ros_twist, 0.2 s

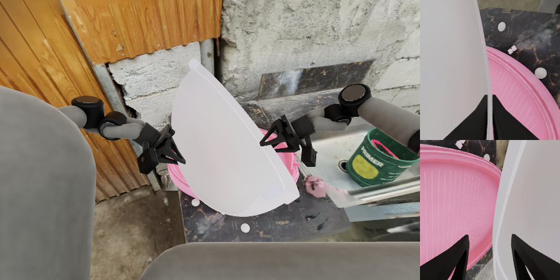R 475 -106 209, -3 76 -65, -10 65 76, 43. L 412 140 219, -16 -71 -69, -26 70 -66, 5. Base. Camera 65 60 663, 69 0 -72, 0 -100 -1

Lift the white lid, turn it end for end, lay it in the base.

right_twist: {linear: {x: 0.012, y: 0.017, z: -0.008}, angular: {x: -0.02, y: -0.03, z: 0.02}}
right_gripper: {position: 0.000}
left_twist: {linear: {x: 0.000, y: 0.000, z: 0.000}, angular: {x: 0.00, y: 0.00, z: 0.00}}
left_gripper: {position: 0.000}
cmd_vel: {linear: {x: 0.000, y: 0.000}, angular: {z: 0.00}}
